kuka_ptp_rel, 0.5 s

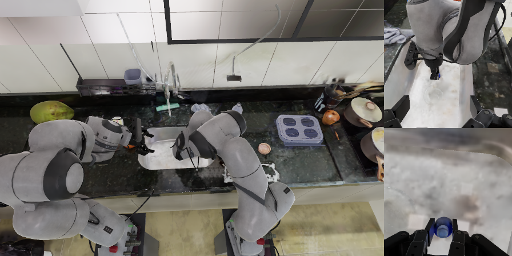R joints 36 48 -5 -123 21 170 5, 456 -72 -143, 0 0 -100, 9 -100 0, 29. L joints -29 -9 23 -156 -66 135 133, 390 137 152, 6 -71 -70, -100 -9 0, 88. Camera -146 -29 1158, 53 -4 -85, -5 -100 1

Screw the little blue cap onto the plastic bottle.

R: PTP_REL {A1 2.24, A2 -8.55, A3 -2.67, A4 -5.36, A5 -0.65, A6 -3.61, A7 0.55}
R: GRIP(0.0)
L: GRIP(88.4)
